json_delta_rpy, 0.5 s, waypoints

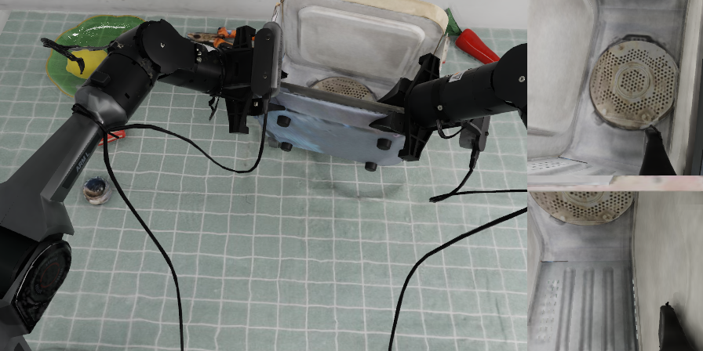R 402 -129 231, 35 50 -79, -94 21 -28, 23. L 437 23 235, 34 -66 -67, -88 2 -47, 41. Camera 4 18 759, 48 3 -87, 6 -100 0

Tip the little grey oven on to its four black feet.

{"right": {"position": {"x": -0.1, "y": 0.0, "z": 0.0}, "grip": 0.01}, "left": {"position": {"x": -0.1, "y": -0.5, "z": -6.7}, "rotation": {"roll": 0.4, "pitch": 0.5, "yaw": -0.4}}}
